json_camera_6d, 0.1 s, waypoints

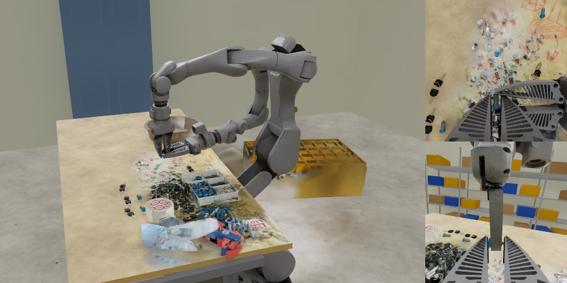R -209 53 1846, -86 29 -41, -50 -40 77, 32. L -220 56 1841, -1 89 46, 86 -23 45, 19. Camera 808, 0 -94 -34
{"right": {"position": [-0.209, 0.053, 1.846], "rotation": [-0.055, -0.872, -0.487, -0.501, -0.398, 0.769], "gripper": 0.032}, "left": {"position": [-0.220, 0.056, 1.841], "rotation": [-0.505, -0.404, 0.763, 0.863, -0.225, 0.452], "gripper": 0.019}}

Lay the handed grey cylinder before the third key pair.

{"right": {"position": [-0.208, 0.054, 1.846], "rotation": [-0.054, -0.871, -0.488, -0.503, -0.398, 0.767], "gripper": 0.056}, "left": {"position": [-0.219, 0.057, 1.840], "rotation": [-0.506, -0.398, 0.766, 0.863, -0.218, 0.456], "gripper": 0.009}}
